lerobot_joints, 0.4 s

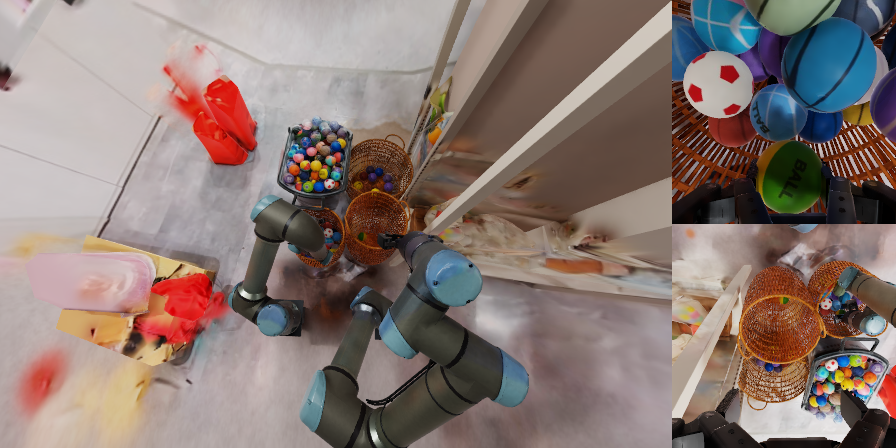R joints 59 -134 88 -69 -76 -26, 255 -170 917, 48 1 -88, 0 100 1, 88. L joints 61 -41 129 -196 -82 -43, 529 157 186, 33 -1 -95, -26 96 -10, 49. Camera 68 -2 1553, 32 2 -95, 4 -100 -1
{"right_j1.pos": 59.4, "right_j2.pos": -134.0, "right_j3.pos": 87.6, "right_j4.pos": -69.3, "right_j5.pos": -75.8, "right_j6.pos": -26.4, "right_grip.pos": 100, "left_j1.pos": 61.4, "left_j2.pos": -41.4, "left_j3.pos": 128.8, "left_j4.pos": -195.5, "left_j5.pos": -82.1, "left_j6.pos": -42.6, "left_grip.pos": 56}

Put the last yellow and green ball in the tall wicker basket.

{"right_j1.pos": 59.4, "right_j2.pos": -134.0, "right_j3.pos": 87.6, "right_j4.pos": -69.3, "right_j5.pos": -75.8, "right_j6.pos": -26.4, "right_grip.pos": 100, "left_j1.pos": 60.6, "left_j2.pos": -47.4, "left_j3.pos": 131.9, "left_j4.pos": -192.6, "left_j5.pos": -81.9, "left_j6.pos": -43.3, "left_grip.pos": 10}
